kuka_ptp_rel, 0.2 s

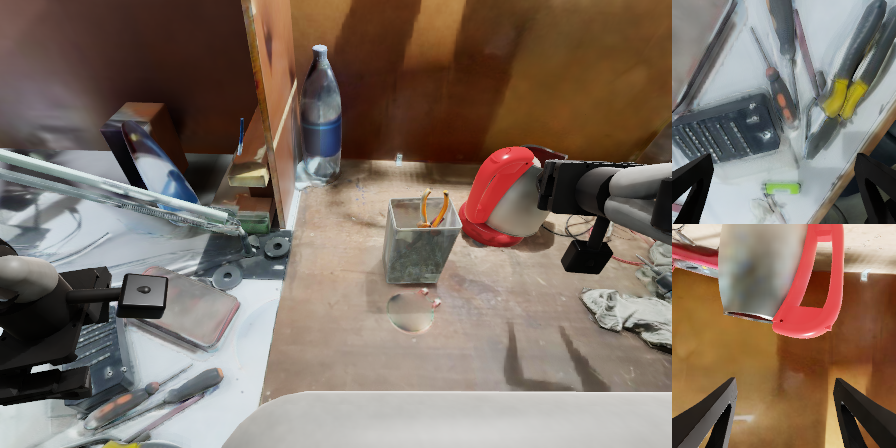R joints -88 88 -104 -129 -88 4 -38, 455 -280 255, 83 -16 -53, 15 99 -6, 62. L joints -121 104 -128 -128 -1 31 -67, 227 348 181, -1 5 -100, -97 -26 0, 89. Torso joints 650. Base. Camera 66 61 566, 70 0 -72, 0 -100 0

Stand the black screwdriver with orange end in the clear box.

R: PTP_REL {A1 -0.70, A2 6.45, A3 -0.39, A4 0.71, A5 -0.84, A6 -2.26, A7 5.81}
R: GRIP(62.7)
L: GRIP(90.0)
